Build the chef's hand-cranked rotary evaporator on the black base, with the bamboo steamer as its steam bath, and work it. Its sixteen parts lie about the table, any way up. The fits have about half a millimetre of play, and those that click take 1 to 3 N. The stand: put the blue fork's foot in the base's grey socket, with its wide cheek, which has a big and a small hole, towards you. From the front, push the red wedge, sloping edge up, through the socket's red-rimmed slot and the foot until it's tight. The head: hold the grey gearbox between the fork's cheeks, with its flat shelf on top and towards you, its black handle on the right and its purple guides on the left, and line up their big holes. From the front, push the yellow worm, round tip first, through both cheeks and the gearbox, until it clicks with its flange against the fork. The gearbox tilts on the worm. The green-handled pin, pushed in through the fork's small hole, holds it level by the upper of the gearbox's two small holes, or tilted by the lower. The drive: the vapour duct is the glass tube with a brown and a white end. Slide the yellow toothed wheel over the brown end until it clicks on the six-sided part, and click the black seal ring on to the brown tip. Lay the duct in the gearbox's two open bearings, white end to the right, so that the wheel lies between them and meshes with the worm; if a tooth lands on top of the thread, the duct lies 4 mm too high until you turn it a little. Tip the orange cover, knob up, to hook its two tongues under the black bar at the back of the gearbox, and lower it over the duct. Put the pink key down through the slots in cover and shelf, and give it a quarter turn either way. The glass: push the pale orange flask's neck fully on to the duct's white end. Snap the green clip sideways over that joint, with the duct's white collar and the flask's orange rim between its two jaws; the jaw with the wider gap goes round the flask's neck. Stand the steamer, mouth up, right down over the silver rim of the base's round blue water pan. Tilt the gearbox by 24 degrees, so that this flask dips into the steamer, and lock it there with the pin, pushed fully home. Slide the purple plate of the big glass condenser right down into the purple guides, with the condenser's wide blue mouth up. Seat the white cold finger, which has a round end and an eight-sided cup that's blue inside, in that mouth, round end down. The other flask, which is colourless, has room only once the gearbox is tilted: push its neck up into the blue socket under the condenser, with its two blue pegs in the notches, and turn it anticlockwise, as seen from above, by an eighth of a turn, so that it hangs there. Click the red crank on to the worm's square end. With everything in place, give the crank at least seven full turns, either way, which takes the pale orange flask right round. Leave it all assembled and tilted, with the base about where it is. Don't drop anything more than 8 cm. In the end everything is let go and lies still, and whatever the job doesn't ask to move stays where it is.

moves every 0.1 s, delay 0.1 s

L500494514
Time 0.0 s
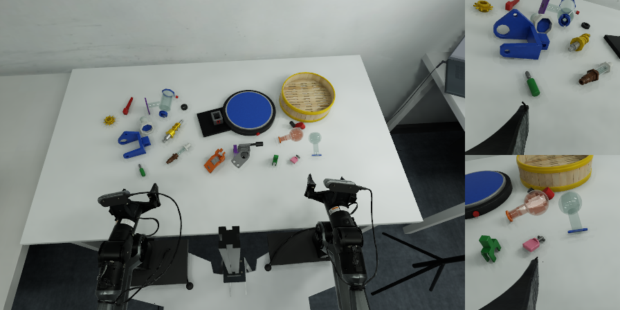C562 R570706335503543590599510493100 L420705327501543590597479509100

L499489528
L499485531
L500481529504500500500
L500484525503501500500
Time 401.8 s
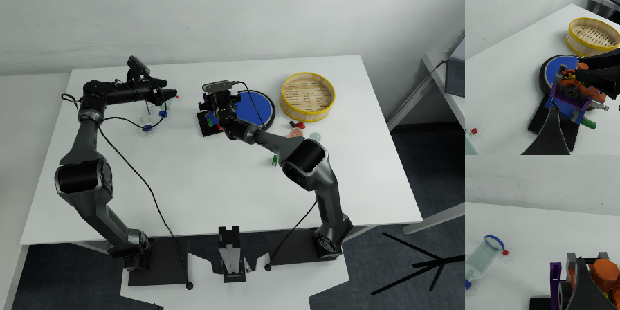C562 R479687411473537589596503528029 L446667398572547551563487423054

R504491488
R504492490
R504492491
R504492491
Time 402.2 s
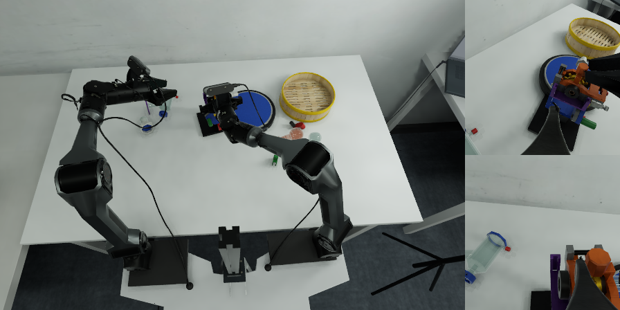C562 R480686407473537589596503528029 L446667398572547551563487423054

R504492491
R503493493
R502495496
R502496498
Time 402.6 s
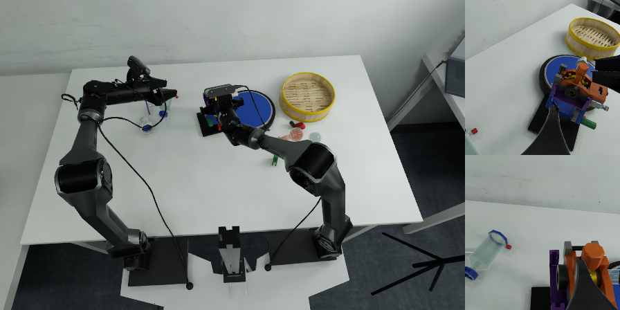C562 R481685405473536589596503528029 L446667398572547551563487423054

R502496499
R502496499
R501495500
R501496500
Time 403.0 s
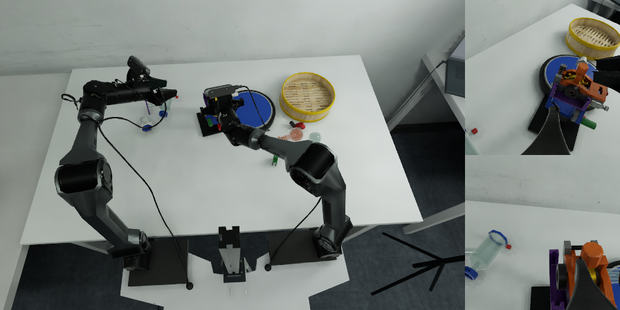C562 R481684405473536589596503528029 L446667398572547551563487423054

R500498500
hold
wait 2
R513499502498504501508
R526498503496508501508
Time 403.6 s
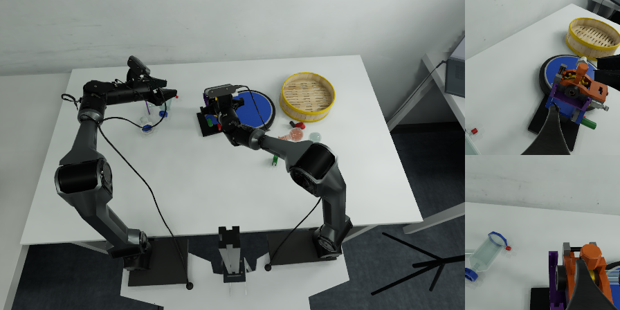C562 R481684405473536589596503527033 L446667398572547551563487423054

R538500502492512502500
R547503501490515502500
R544505499490514502500
R543511496488514502500
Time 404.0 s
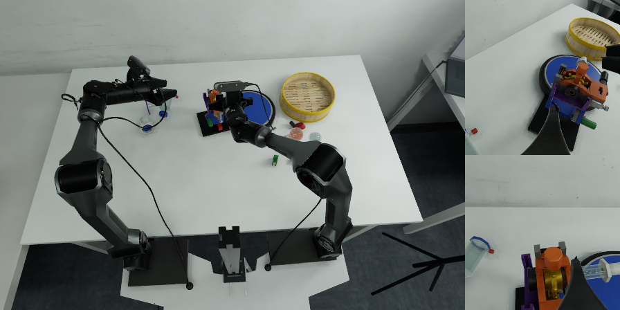C562 R493682406485542589599507513037 L446667398572547551563487423054

R542516492487513502500
R538518492488512502500
R537522490488511502500
R536525488488512502500
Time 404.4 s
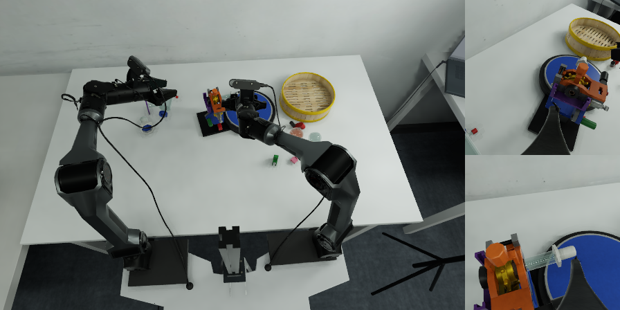C562 R506686404496553585599510498037 L446667398572547551563487423054

R535526487488511502500
R535526485487512503500
R535526483487512503500
R533525483488511503500
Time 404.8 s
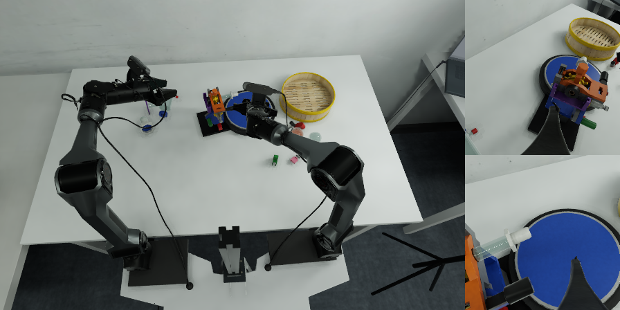C562 R516692400505562578598511485037 L446667398572547551563487423054

R532526480487511503500
R531526477487512504500
R528524478488511504500
R528524476487512504500
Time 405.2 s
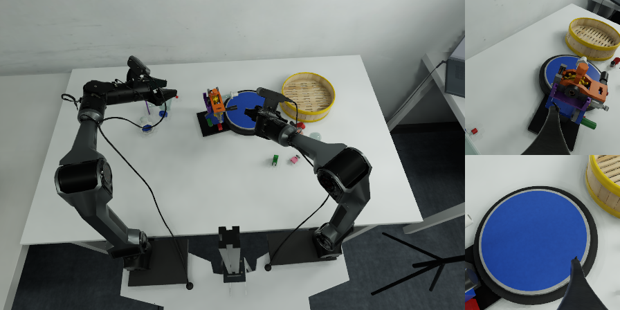C562 R526699394512572568595511471037 L446667398572547551563487423054

R528524473487512504500
R525522474488511504500
R524523472487511504500
R523523470487511504500
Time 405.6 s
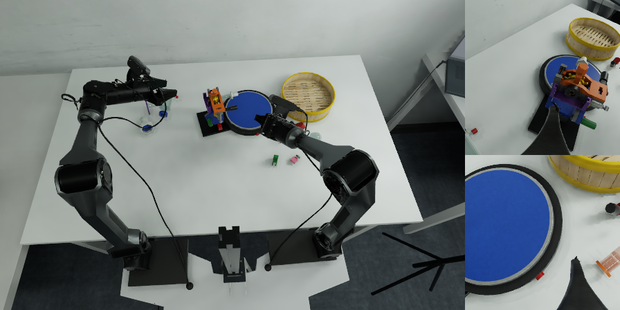C562 R536706385518582555589510456037 L446667398572547551563487423054

R520520473488510504500
R519520470488511505500
R518520468487511505500
R514517473489509504500
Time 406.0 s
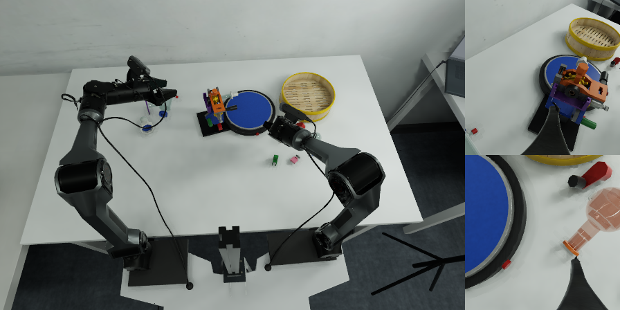C562 R543712376521589541582507444037 L446667398572547551563487423054

R512515474490508504500
R510513476491508504500
R509512478492507504500
R507511481492506504500
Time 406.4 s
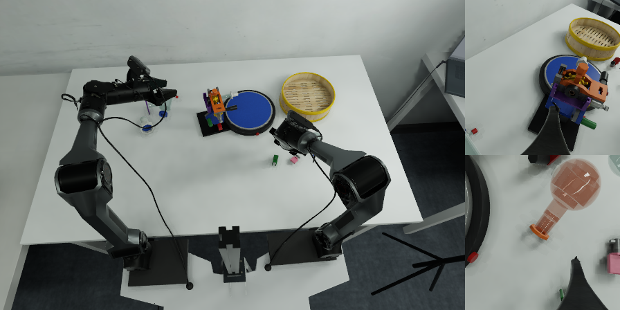C562 R546715369521592532578504437037 L446667398572547551563487423054

R505510483493505503500
R504509486494504503500
R504508487495504502500
R504507489496503502500
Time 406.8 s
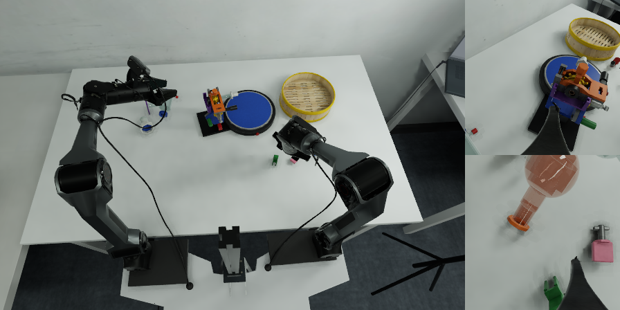C562 R548717365520595525574502433037 L446667398572547551563487423054

R504506489496503502500
R503506490496503502500
R503506490496503502500
R502505493497502501500
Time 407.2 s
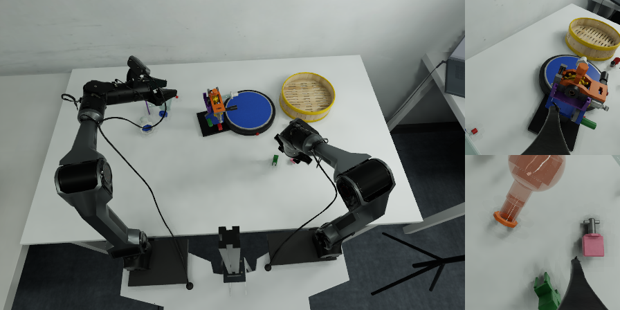C562 R549718362519596521572501430037 L446667398572547551563487423054

R502504495
R501504497
R501504498
R501503498
R501503498
R501503498
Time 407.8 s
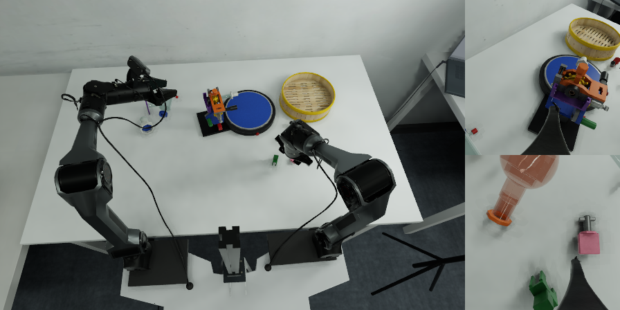C562 R550718361519596520571500430037 L446667398572547551563487423054

R500503499
hold
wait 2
R502510503
R503518504
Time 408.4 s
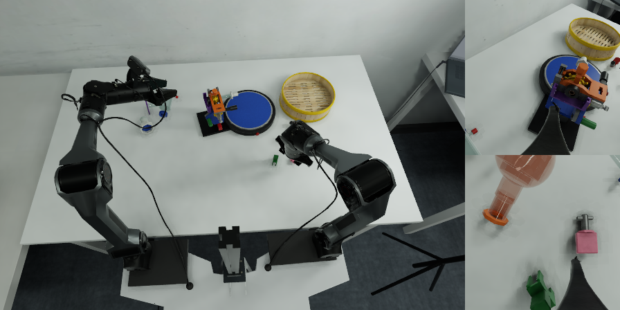C562 R550719360520596518570499429037 L446667398572547551563487423054

R504522505
R503520506
R503516506
R503513506
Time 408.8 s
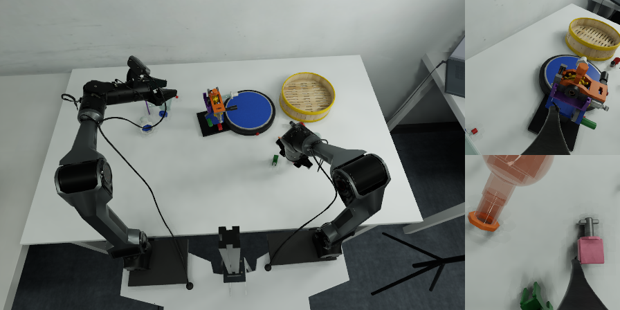C562 R551725361519597517571499429037 L446667398572547551563487423054

R503511505
R503510504
R502507503
R502507503
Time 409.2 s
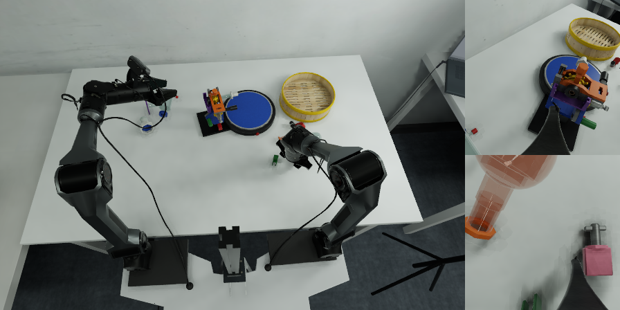C562 R552729362519597518571499429037 L446667398572547551563487423054

R502508503
R502507503
R501505503
R501502502
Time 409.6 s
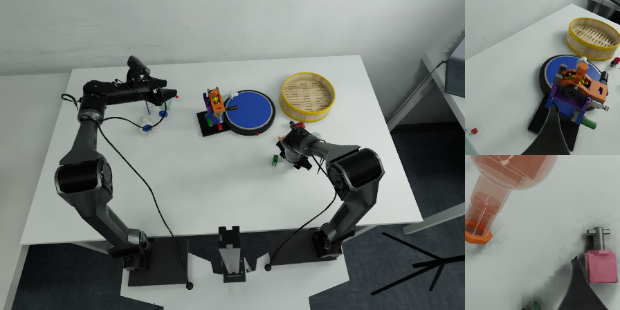C562 R552731362519597518571499429037 L446667398572547551563487423054

R501501502
R501501502
R501501502
hold
hold
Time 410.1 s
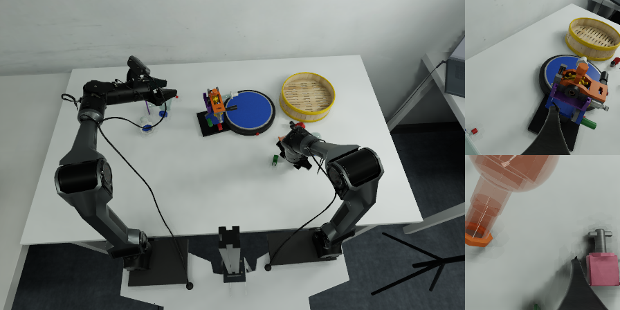C562 R552731363519596518571499429037 L446667398572547551563487423054

hold
hold
R500500500500501500472
R500500500500501500472
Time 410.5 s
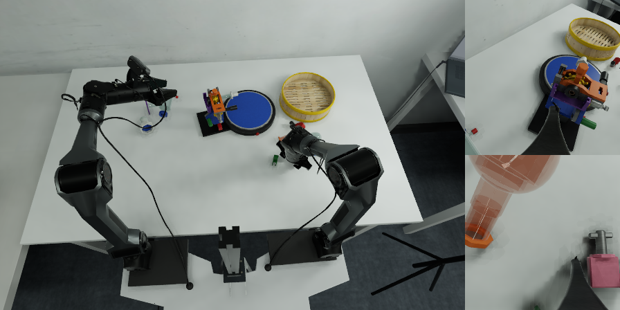C562 R552731363519596518571499429030 L446667398572547551563487423054

R500500500500500500485
R500500500500500500488
R500500500500500500488
R500500500500500500488
R500496500
R500492499
R500482499
R500473500
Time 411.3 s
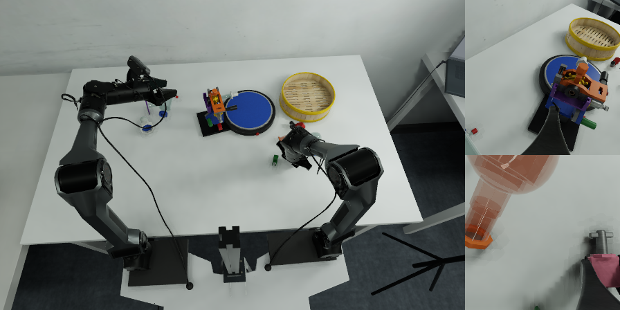C562 R553730362520596518571499429021 L446667398572547551563487423054

R499476500
R499485500
R499492500
R499494500
